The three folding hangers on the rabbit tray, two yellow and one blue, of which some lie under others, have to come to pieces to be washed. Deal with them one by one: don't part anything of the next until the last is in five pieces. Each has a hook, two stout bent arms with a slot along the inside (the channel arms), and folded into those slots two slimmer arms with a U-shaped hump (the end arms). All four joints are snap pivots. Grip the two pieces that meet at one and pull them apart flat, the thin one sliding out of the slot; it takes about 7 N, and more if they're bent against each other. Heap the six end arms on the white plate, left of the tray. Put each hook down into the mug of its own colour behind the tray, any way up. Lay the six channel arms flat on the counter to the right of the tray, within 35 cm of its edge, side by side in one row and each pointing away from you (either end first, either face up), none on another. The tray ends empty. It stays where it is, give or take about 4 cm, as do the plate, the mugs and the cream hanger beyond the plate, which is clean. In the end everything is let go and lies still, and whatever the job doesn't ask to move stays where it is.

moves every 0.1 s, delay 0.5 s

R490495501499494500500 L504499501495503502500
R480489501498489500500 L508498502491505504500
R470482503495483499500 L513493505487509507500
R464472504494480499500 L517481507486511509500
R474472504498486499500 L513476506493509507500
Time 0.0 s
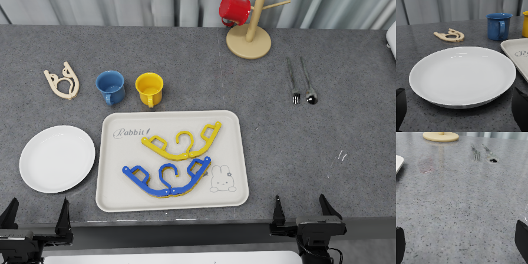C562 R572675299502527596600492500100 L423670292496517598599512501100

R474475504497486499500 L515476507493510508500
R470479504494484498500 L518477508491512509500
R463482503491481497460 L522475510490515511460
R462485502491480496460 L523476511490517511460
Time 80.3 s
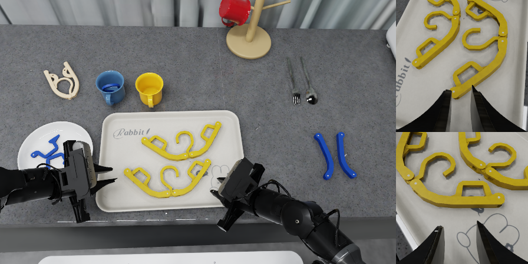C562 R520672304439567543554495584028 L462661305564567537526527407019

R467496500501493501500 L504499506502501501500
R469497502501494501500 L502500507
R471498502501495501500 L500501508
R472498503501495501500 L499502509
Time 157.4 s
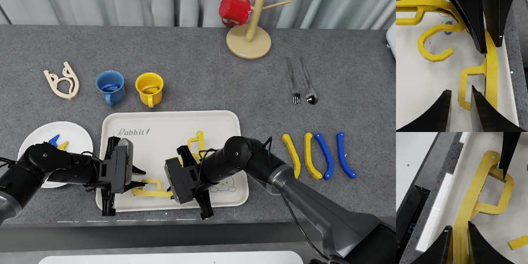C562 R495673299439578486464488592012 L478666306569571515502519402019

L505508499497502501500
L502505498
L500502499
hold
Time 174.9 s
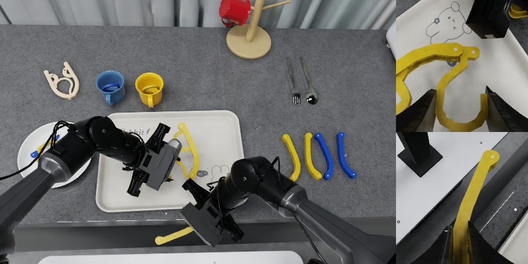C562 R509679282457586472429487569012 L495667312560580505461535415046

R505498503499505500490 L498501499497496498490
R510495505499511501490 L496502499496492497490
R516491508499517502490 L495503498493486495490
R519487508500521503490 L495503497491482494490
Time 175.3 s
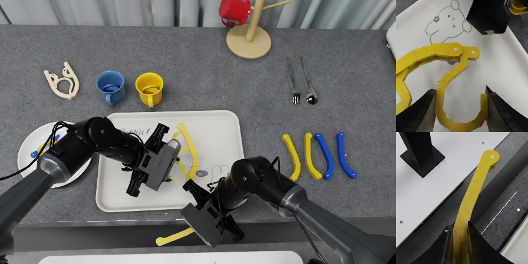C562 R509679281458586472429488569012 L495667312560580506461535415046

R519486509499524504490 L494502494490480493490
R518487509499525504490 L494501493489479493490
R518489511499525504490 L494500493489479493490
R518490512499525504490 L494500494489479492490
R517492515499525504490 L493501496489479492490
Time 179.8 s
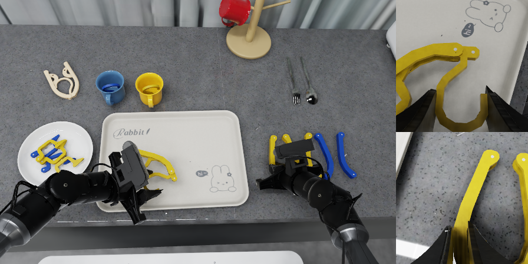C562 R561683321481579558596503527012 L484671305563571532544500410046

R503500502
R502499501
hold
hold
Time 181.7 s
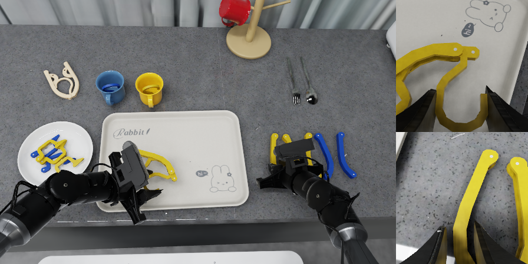C562 R562682322483577562596499527023 L484671305563571532544500410046

R467489498501490501500
R464489499501489501500
R469491500501490501500
R467491500500490501500
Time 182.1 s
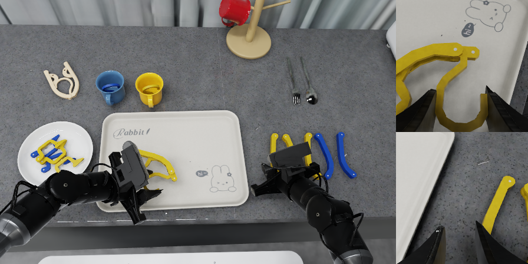C562 R553674319475570567593497538027 L484671305563571532544500410046

R463490499500489501500
R468491499500491501500
R466491499501491501500
R462491499501491501500
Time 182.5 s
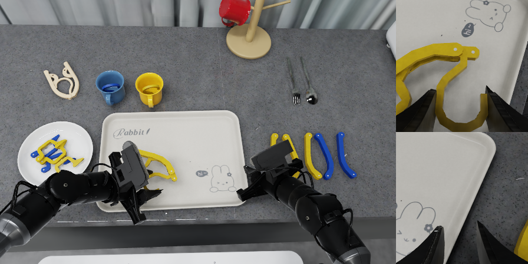C562 R542671317465569563587498550028 L484671305563571532544500410046

R468491500501492501500
R466489500501492501500
R462488500501492501500
R467489499502493502500
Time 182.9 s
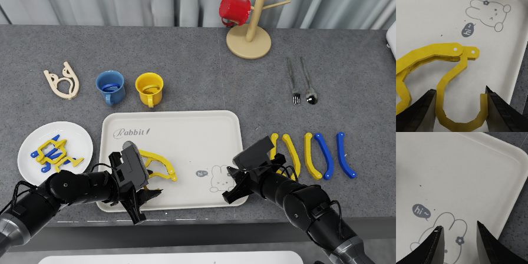C562 R531668316458570558580499560028 L484671305563571532544500410046

R466489499502494502500
R462487499502493502500
R466487500503494502500
R468489500503495502500
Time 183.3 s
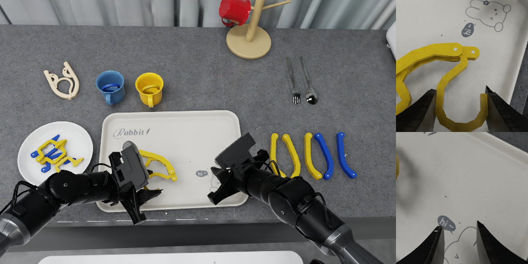C562 R521666315453571552574500567028 L484671305563571532544500410046

R470491500502496501500
R471491501502496501500
R480491501503497502500
R483494502503497502500
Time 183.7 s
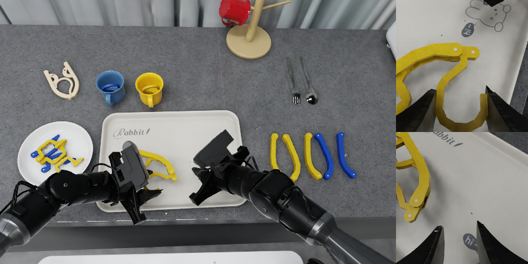C562 R510664314449571548569502572028 L484671305563571532544500410046

R485496503503498501500
R484495504503498501500
R485494504503498502500
R487494504503498502500
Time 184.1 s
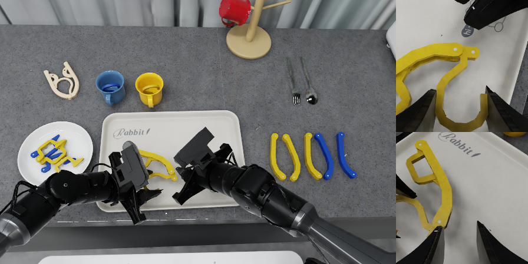C562 R501664314447572545566502575028 L484671305563571532544500410046

R489495504503498502500
R489494504503499502500
R489494504503498502500
R490491503503499503500
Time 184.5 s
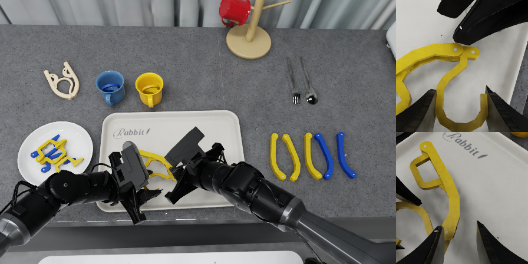C562 R497666314448574543565502576028 L484671305563571532544500410046

R493490501504498503500
R494488500504498503500
R495488500504498503500
R495488500504498503500
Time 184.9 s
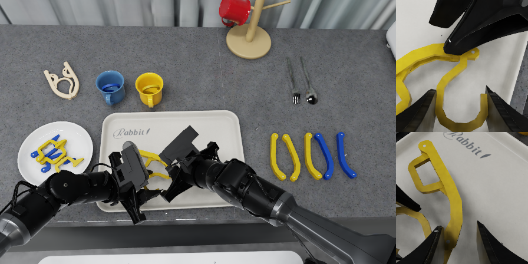C562 R495668315449575542565502576028 L484671305563571532544500410046

R495489500504498503500
R495489500504499503500
R497490501503499502500
R499492501
R500495501
hold
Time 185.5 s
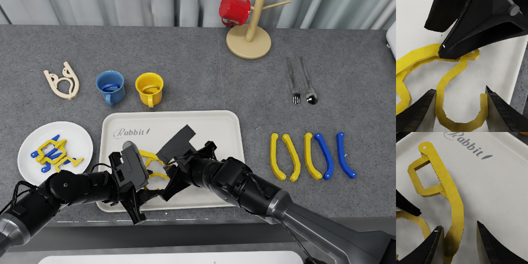C562 R494668316449575542565502576028 L484671305563571532544500410046

hold
hold
hold
R496505503
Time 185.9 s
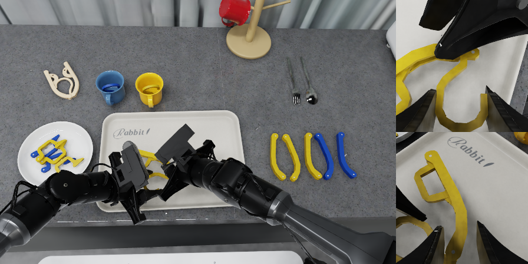C562 R493666316447573543564501577028 L484671305563571532544500410046

R493510506499500498500
R491513508498500498500
R491515509498500497500
R492514508498500497500
R493513507498501498500
R496509504
R498507502
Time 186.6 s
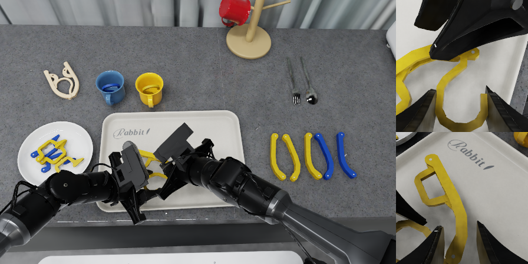C562 R492666317447573543564501577028 L484671305563571532544500410046

R499504501
R499503501
R500503501499500499472
R500503501499500499472
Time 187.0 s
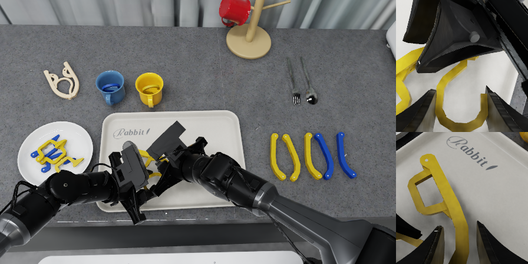C562 R489670319449575542564501577028 L484671305563571532544500410046

R500503500499500499486
R500503499499500500489
R500502499499500500489
R500502499499500500489
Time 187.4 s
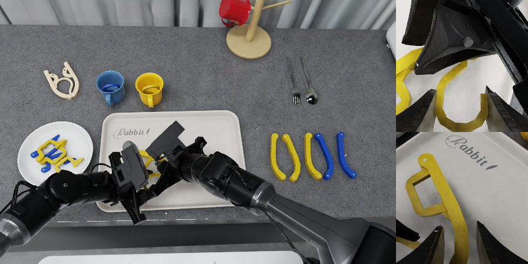C562 R489671319450576542564500577021 L484671305563571532544500410046

R504503502500500498490 L499502498
R508505504500501497490 L498505495499501501490
R511506506500501496490 L497506494498501501490
R514506507500501495490 L497507492497502502490
R514506507500501495490 L496507493498501502490
R516507508501501494490 L496508492498502502490
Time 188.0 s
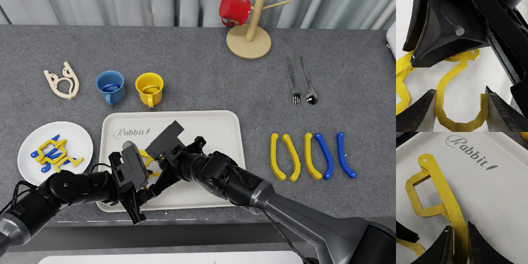C562 R489671319450576542564500577012 L484671305563571532544500410046

R519507509501501493490 L495510491497502502490
R520508510501502493490 L495510490497502502490
R522508511501502493490 L494512489497502502490
R524508512501502493490 L494513488497503502490
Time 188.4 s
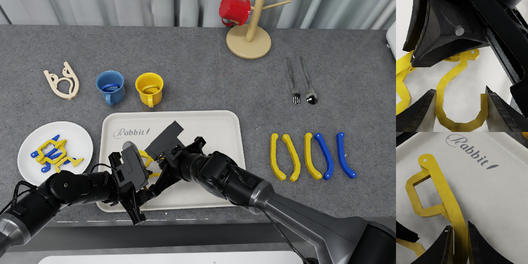C562 R489671319450576541564500577012 L484671304563571531544500410046

R520506509501501494490 L495511489497503502490
R512503504500500496490 L496506493
R508502501 L497503496
R506502500 L497503497
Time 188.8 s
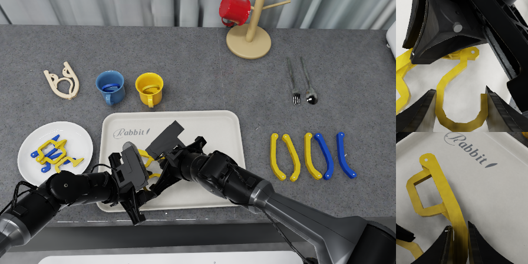C562 R490672320451577541564499577012 L484672304563572531544500410046

R505501500 L497503497
R505501500 L497503497
R504501500 L498503498
R503500500 L499501499
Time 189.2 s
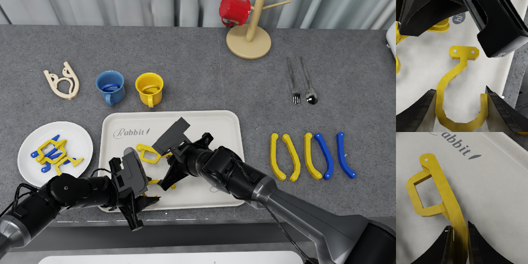C562 R494673323455579543565495576012 L484674301563573527541499409046

hold
hold
hold
hold
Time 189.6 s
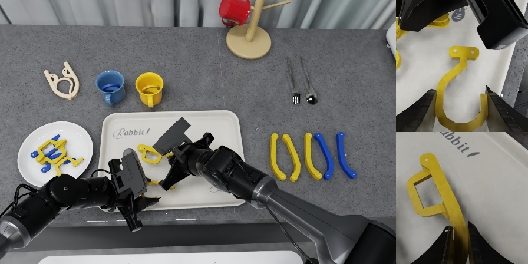C562 R495674323456579542565495576012 L483675301562573527541498409046

hold
R506497502500495501490 L499495503504503502490
R511496504499490502490 L498489505507507504490
R514497502499484504490 L496479507512511506490
R513499498499480505490 L495472509515514508490
R508500490499478505490 L493470510517515510490
R503501482498478506490 L492470512518514512490
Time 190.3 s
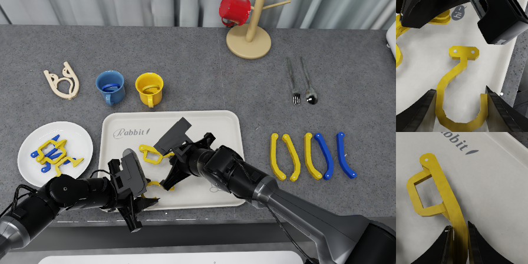C562 R496674323457580542564494576012 L483675301562574527541498409046

R500500479497481506490 L490472515518513513490
R499499479496483505490 L489473519518511513490
R499498483495486505490 L491476524518511513490
R499499486495489505490 L492478529519510514490
